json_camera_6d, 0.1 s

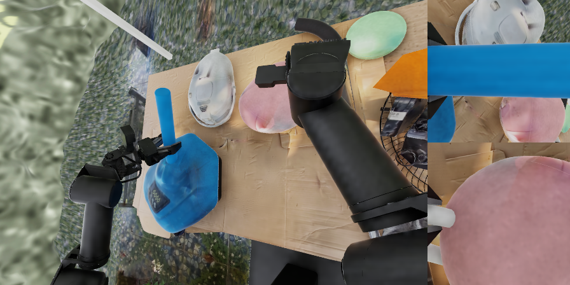R 277 -120 569, 42 16 89, 17 -98 10, 23. L -142 -7 741, 81 -39 44, 58 62 -52, 46. Camera 708, -54 -16 -82
{"right": {"position": [0.277, -0.120, 0.569], "rotation": [-0.889, -0.108, 0.444, 0.169, -0.980, 0.101], "gripper": 0.023}, "left": {"position": [-0.142, -0.007, 0.741], "rotation": [0.071, -0.680, -0.729, 0.582, 0.622, -0.524], "gripper": 0.046}}

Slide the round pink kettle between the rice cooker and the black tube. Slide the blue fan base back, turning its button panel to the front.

{"right": {"position": [0.277, -0.129, 0.575], "rotation": [-0.876, -0.217, 0.430, 0.256, -0.966, 0.034], "gripper": 0.000}, "left": {"position": [-0.184, -0.021, 0.764], "rotation": [0.036, -0.705, -0.708, 0.636, 0.563, -0.528], "gripper": 0.001}}
